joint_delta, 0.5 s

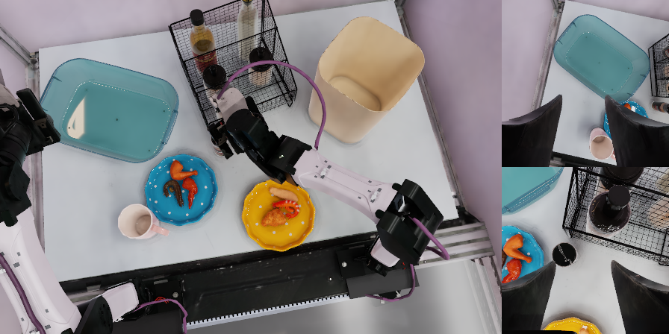R joints 45 100 74 -11 14 8, 365 10 162, 72 38 -57, 48 -87 3, 71. L joints 9 85 112 -64 -1 -1, 352 371 385, 80 15 -58, 18 -98 0, 54. Camera 25 17 1046, 26 -4 -97, -17 -99 -1

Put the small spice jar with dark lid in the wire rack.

R528458422527466502501 L500500500500500500501
